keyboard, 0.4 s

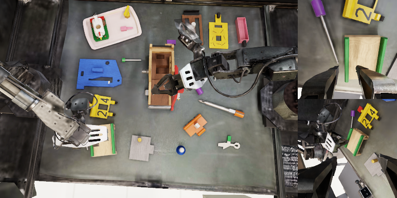R 33 616 191, -79 61 -7, 54 75 39, 62. L -200 798 57, 2 100 -3, 99 -2 11, 33. Camera 863, 0 97 25, 100 0 0

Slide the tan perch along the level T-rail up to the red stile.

R> r3 L> d1 f5
